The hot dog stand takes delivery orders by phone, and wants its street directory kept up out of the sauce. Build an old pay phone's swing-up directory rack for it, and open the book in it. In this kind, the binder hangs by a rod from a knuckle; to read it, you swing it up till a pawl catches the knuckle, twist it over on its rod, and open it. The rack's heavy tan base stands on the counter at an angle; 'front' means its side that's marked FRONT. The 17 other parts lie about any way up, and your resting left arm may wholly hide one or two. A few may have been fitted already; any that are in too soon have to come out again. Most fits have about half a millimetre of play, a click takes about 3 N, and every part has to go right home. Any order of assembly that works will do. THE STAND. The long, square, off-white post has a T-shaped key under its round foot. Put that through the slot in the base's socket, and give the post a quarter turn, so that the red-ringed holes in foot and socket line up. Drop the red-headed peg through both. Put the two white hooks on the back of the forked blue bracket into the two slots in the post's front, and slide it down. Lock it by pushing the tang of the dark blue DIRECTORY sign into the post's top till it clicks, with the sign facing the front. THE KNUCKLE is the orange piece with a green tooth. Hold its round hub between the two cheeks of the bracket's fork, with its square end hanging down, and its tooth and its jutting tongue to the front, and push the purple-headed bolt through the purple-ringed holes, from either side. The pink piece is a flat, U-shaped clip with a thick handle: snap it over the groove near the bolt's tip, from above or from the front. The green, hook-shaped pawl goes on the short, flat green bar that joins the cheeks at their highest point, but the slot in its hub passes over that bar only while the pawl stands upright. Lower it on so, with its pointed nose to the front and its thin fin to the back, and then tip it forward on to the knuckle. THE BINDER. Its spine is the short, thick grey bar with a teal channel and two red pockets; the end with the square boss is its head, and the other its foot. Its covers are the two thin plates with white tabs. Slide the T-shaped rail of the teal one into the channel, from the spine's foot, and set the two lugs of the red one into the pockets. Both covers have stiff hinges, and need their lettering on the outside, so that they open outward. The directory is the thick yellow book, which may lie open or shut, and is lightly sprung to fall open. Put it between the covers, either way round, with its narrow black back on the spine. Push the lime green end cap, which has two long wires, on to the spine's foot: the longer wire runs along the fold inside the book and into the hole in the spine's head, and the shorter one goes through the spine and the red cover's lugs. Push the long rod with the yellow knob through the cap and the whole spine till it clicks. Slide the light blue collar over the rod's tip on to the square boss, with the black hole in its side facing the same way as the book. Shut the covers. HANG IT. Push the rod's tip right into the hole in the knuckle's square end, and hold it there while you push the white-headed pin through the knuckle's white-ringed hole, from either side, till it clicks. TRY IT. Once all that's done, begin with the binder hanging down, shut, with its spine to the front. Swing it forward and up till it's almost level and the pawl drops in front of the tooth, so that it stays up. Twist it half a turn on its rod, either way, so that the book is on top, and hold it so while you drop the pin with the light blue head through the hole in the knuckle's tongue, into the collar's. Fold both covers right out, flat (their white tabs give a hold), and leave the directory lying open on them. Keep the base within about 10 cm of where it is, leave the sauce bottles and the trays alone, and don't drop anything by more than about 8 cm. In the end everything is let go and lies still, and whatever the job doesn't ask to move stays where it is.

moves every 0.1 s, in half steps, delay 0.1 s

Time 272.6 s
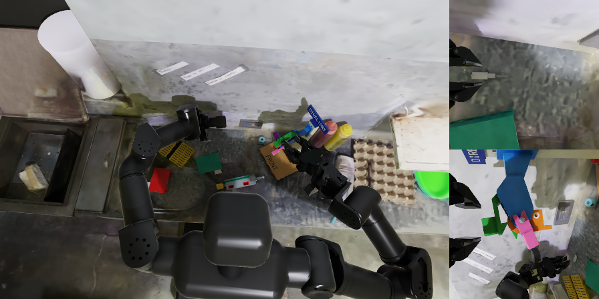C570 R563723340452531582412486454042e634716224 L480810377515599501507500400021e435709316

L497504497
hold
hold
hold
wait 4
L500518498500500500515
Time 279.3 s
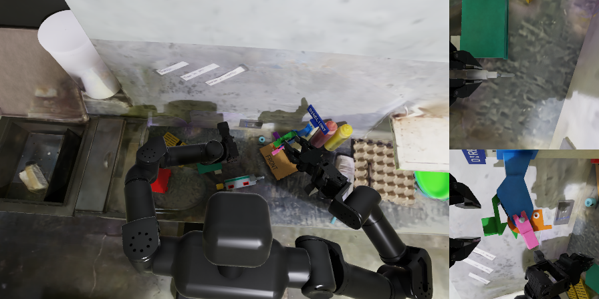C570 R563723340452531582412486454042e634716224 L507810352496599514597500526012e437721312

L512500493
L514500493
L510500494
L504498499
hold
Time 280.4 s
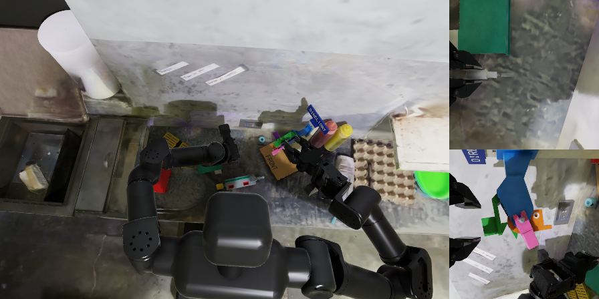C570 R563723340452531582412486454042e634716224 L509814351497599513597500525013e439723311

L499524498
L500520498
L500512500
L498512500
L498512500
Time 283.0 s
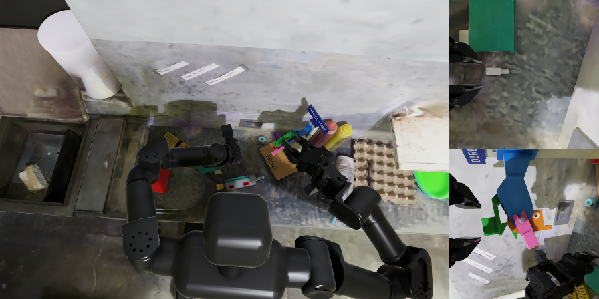C570 R563723340452531582412486454042e634716224 L511810348497599514597499523029e438722312

L486500507
L491500504
L495500503
hold
hold
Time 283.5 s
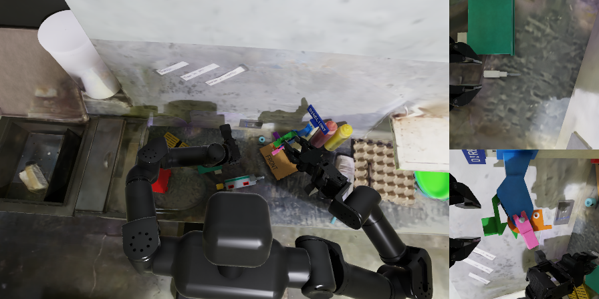C570 R563723340452531582412486454042e634716224 L510810349497599514597500524029e437722312

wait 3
R500504500497502505500e500502500
R506516499486506515500e497506497
R513534497475514527500e495514495
R519546496465520535500e492520492
R519558490457522541500e490522491
R517560488453524542500e488524489
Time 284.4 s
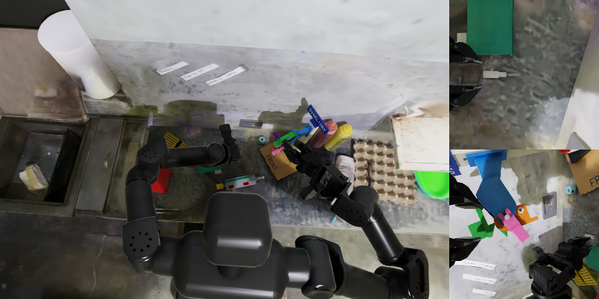C570 R565730338454538580414459470042e632719223 L510810349497599514597500524029e437722312

R514560483453522542500e488522489
R509552481458518537500e488520489
R506544483466514529500e490516491
R502526490479508518500e495510495
R503512497492504506500e498504500
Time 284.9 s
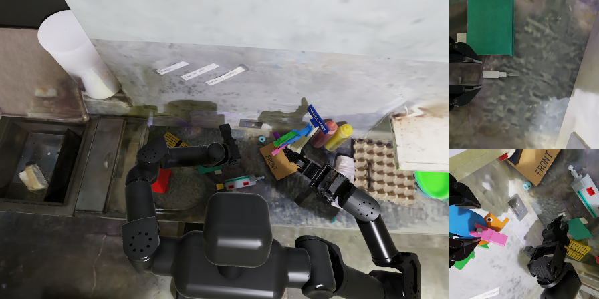C570 R567742334452550572430429503042e630724220 L510810349497599514597500524029e437722312

hold
hold
hold
hold
R501502502498500501500e501500502
R503512505492502506500e499504506
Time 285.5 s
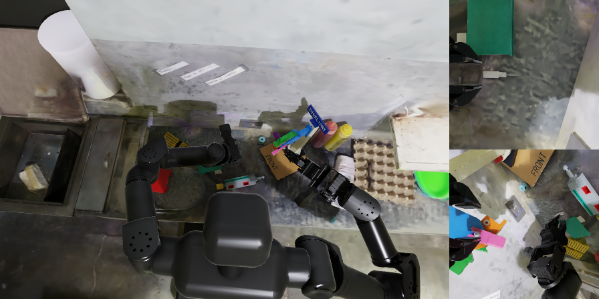C570 R567744334452551571431428505042e630725220 L510810349497599514597500524029e437722312

R506528508485506513500e496512509
R506544508477508517500e491520512
R505558512472510524500e488526518
R499570512466510529500e486530523
R492580508461510532500e483534529
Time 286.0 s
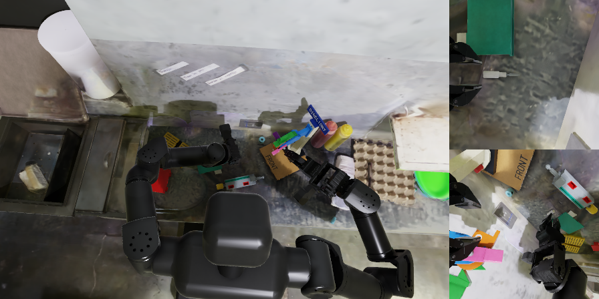C570 R569753335447556564444421523042e628729224 L510810349497599514597500524029e437722312

R482588506455510534500e481536535
R472594504450508535500e478538542
R461596499450504535500e476536548
R452596495448502535500e475534554
R443596488445498532500e473532559
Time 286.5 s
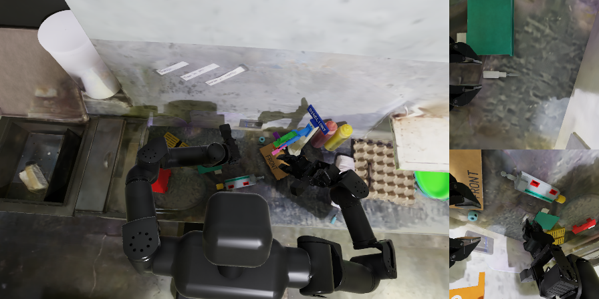C570 R562776335432560543472425560042e623738233 L510810349497599514597500524029e437722312

R440590484445496530500e470528563
R441584482446494526500e470522565
R445578481450492521500e470516567
R453570481453492515500e471512567
R463562481454492512500e472506563
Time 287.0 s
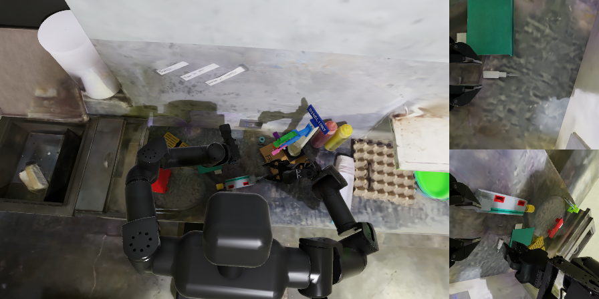C570 R548798330417555511484457589042e615744249 L510810349497599514597500524029e437722312

R473556483459492507500e473502561
R484548490464494504500e476498558
R494540492469494501500e479494553
R503532497474496498500e481492547
R506524499478496497500e484490539
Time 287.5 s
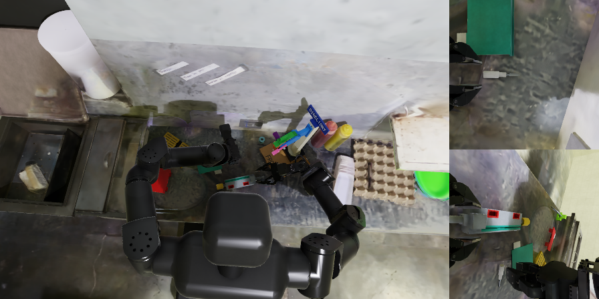C570 R543810326414550489481488597042e609744262 L510810349497599514597500524029e437722312

R510518502482498496500e486492532
R509512504489498495500e490494522
R507508504495500497500e495496513
R503504503e499498506
R502500500
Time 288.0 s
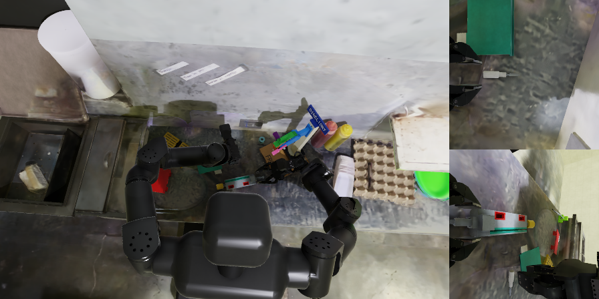C570 R544814327415550482479499598042e606743269 L510810349497599514597500524029e437722312

hold
hold
hold
hold
R490506498500500500528
R479512495500500500528
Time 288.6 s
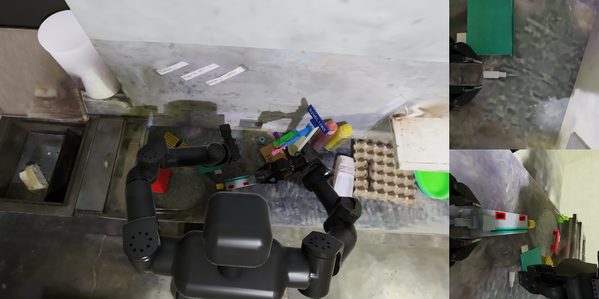C570 R544814327415550483480499598047e606743269 L510810349497599514597500524029e437722312

R471516491500498500519
R481512491500498500505
R483512494
R481514493
R476516490
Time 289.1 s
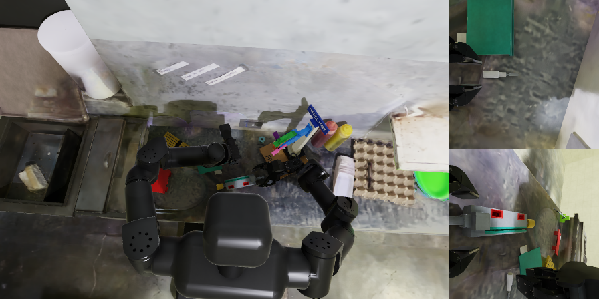C570 R539816326415550483479499598070e604744269 L510810349497599514597500524029e437722312

R478516490
R485510494498500500460
R495506495498500500460
R499502498500500500460
R499502498500500500460
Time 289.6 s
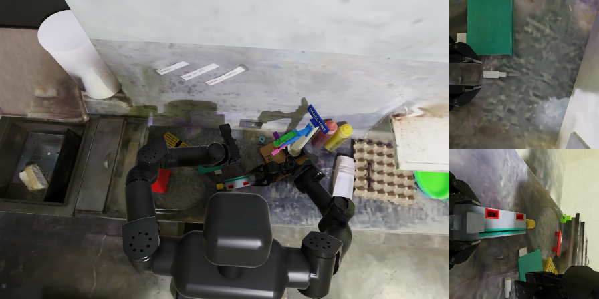C570 R536818325415550482479499598048e603745269 L510810349497599514597500524029e437722312

R499502498500500500460
R500502498500500500460
R500490498
R500478498
R500468500
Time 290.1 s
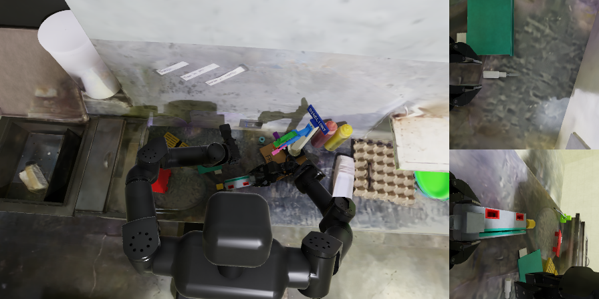C570 R536818324416551482479500598048e604745269 L510810349497599514597500524029e437722312

R497464503
R499464504
R499466506
R499466506
R499464506
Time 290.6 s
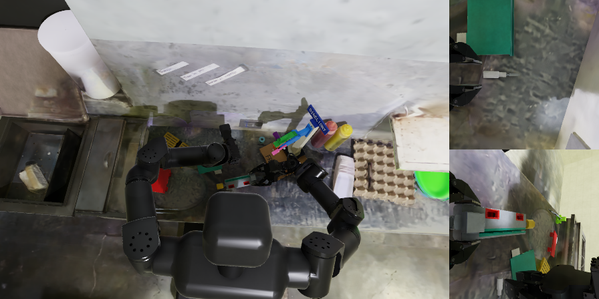C570 R536811324416551482479500598048e610741266 L510810349497599514597500524029e437722312

R499462506
R499462506
R499462506
R501466506
R499478506
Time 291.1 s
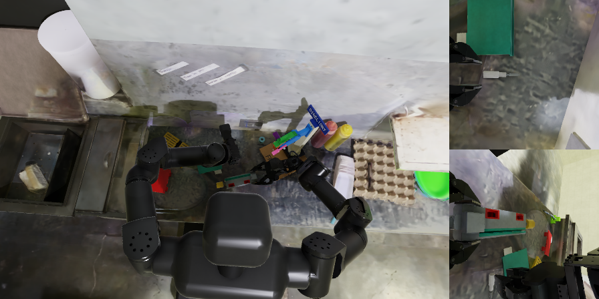C570 R536804324416551482479500598048e614738265 L510810349497599514597500524029e437722312

R499488506
R499492506
R499492506
R499492506
R499496504
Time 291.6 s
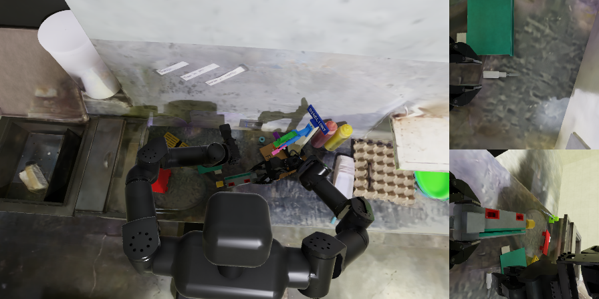C570 R536802324416551482479500598048e615737265 L510810349497599514597500524029e437722312

hold
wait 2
L504496501502504499500e500498502
L515486508507516496500e493490502
L529472509515534489500e486480505
L538460505522550485500e476472507
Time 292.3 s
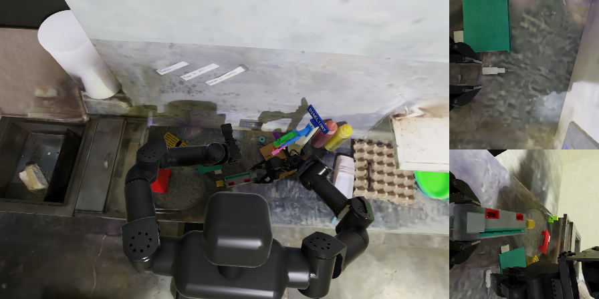C570 R536801325416551482479500598048e615737265 L512808350501598518599496516029e436720312

L539452491524562485500e470464507
L538450470524574485500e466458506
L529450449521580489500e462454503
L509458428515582495500e459452500
L488468415512584501500e459450498
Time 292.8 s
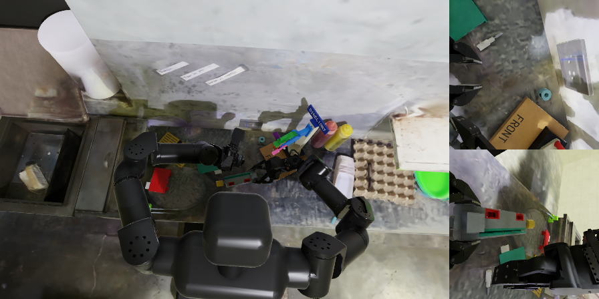C570 R536801325416551482479499598048e615737265 L521796343530591528587487452029e428711313

L460478410508580508500e458450494
L436488415505572514500e461454493
L423494426502564517500e463458491
L418498439501552521500e469464491
L425496453501540521500e476472490
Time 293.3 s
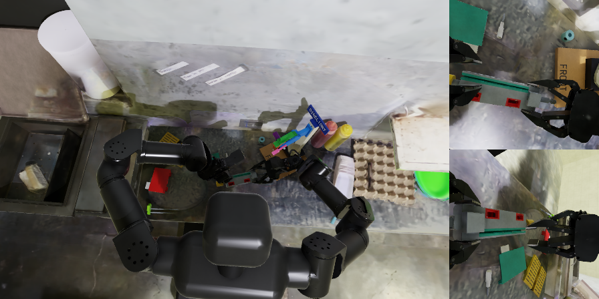C570 R536801325416551482479499598048e615737265 L507793323534594510539496408029e418700312

L440496467500530516500e481480491
L463498483500518510500e489486495
L485500492501506504500e494494499
L497500497
hold
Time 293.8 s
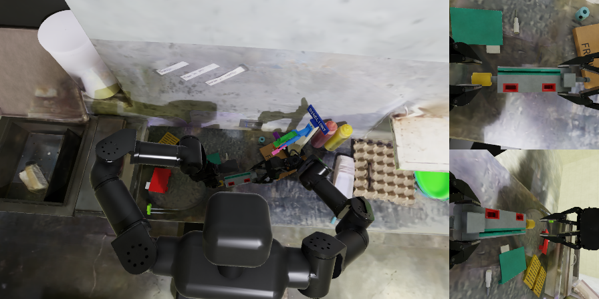C570 R536801325416551482479499598048e615737265 L497792318525597506521500402029e415696310

hold
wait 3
L501504494e498504500
L503508486e500510500
L504510484e500510500
L505506489e500506500
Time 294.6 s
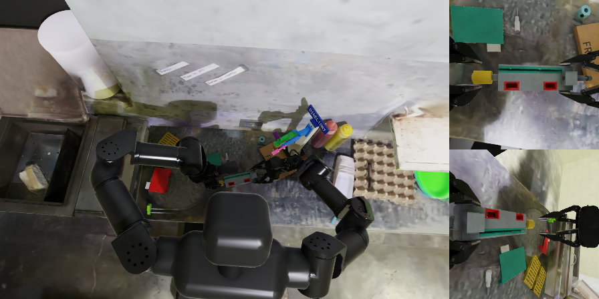C570 R536801325416551482479499598048e615737265 L497793316525597506521500402029e415697310

L503502495
L503500497
hold
hold
hold
L506516501496500499517
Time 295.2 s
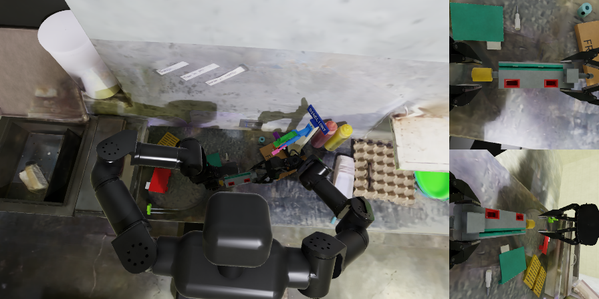C570 R536801325416551482479499598048e615737265 L497794315525597506521500402029e415698310

L510534502494500499517
L510538502498500501512
L511532497
L513528497
L511528498
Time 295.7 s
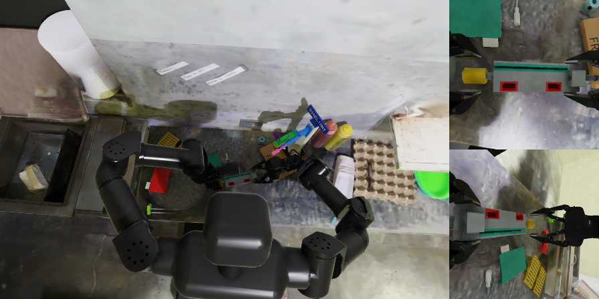C570 R536801325416551482479499598048e615737265 L498800316525597504522498403045e417701311

L507518498500502500460
L505506497500502500460
L505500497500502500466
L504500499500502500477
L504500499500502500477
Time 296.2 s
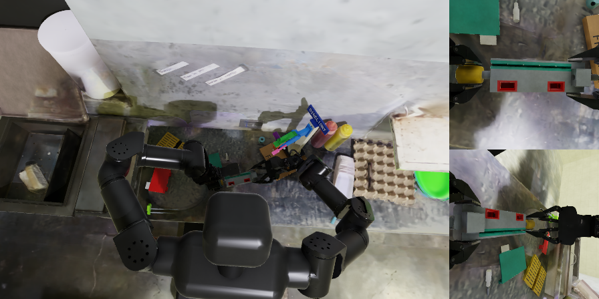C570 R536801325415551483479499598048e615737265 L499803316525597503522498403024e418703311

L504500499500502500477
L499500498
L492500498
L486500497
L481500495
L463502491
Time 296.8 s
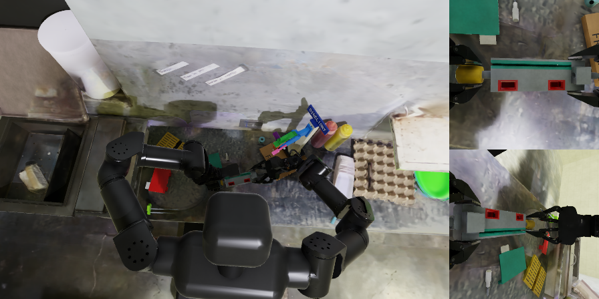C570 R536801325415550482479499598048e615737265 L498803316526597504521498402024e417702311

L446502487
R504502501 L436504485
L440502485
L442502486
L442502484
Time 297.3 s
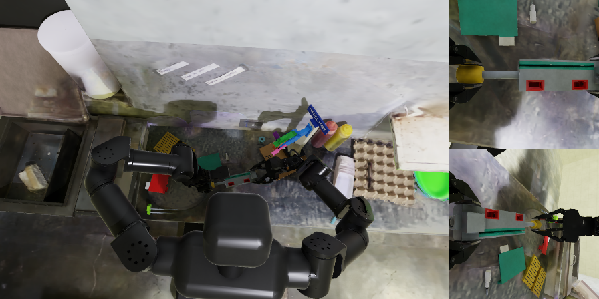C570 R535801325415550482479499598048e615737265 L487803314526597504520498402024e408701305

L440502484
L440500484
L440500484
L442500484
L442502484
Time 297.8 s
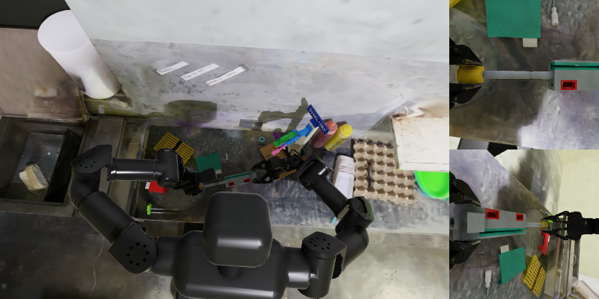C570 R536801325415550482479499598048e615737265 L474803311526597504520498402024e397699296

L442502484
L442502484
L445500483
L444500484
L446500485
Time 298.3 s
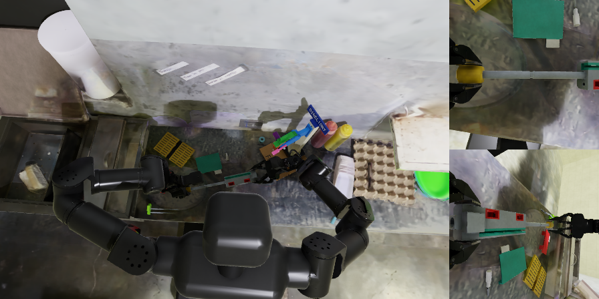C570 R536801325416551482479500598048e615737265 L460803308525597503520498402024e387697284

L452500486
L460498486
L467498490
L481500493
L484500496
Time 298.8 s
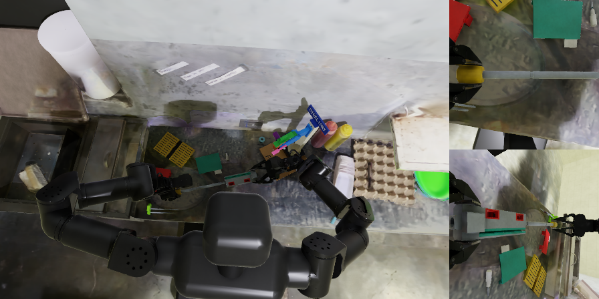C570 R536801325416551482479499598048e615737265 L450803305525597503520498402024e381697272

L482498496
L481498493
L483498494
L485500494
L484500496
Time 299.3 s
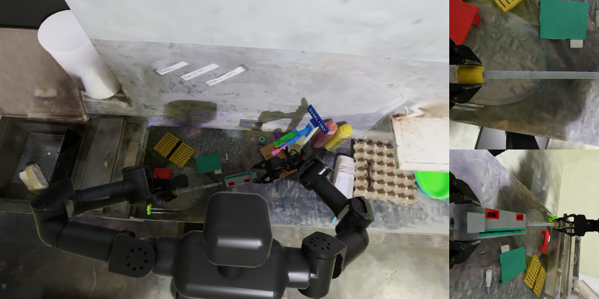C570 R536801325416551482479499598048e615737265 L446803304525597503520498402024e379698267

L486498497
L492498498
hold
hold
hold
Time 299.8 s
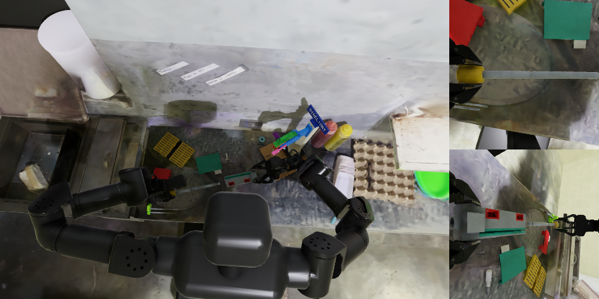C570 R536801325416551482479499598048e615737265 L445803304525597503520498402024e378698264

hold
hold
hold
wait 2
L501514502501510502490e505500515
L507542504502534507490e517502556
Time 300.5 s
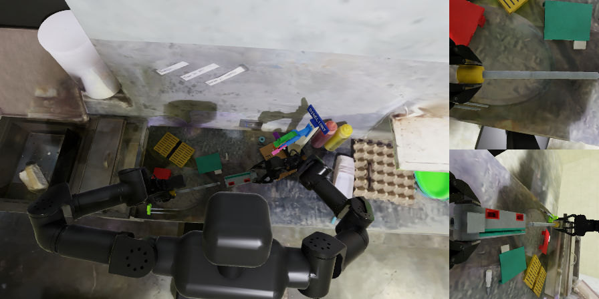C570 R536801325416551482479499598048e615737265 L444804304525597503520498402024e378698265

L515568495502556511490e534504588
L513562487498550508490e533506578
L505534487495524505490e518504537
L499510496497506503490
hold
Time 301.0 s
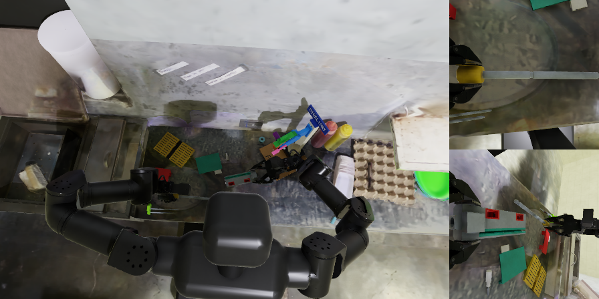C570 R536801325416551482479499598048e615737265 L446814304520598497490499400024e383699277

hold
hold
hold
hold
L502510499
L500518500
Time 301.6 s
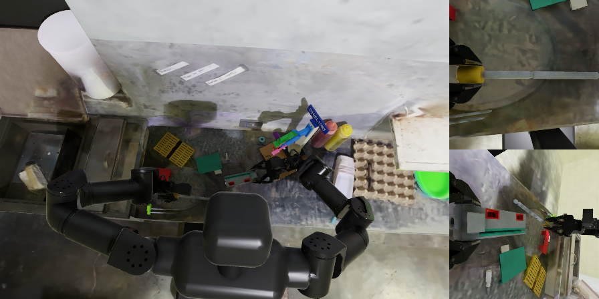C570 R536801325416551482479499598048e615737265 L447814304520598497490499401024e383699277

L498520500
L498516500
L500514500
L500514502
L500514502
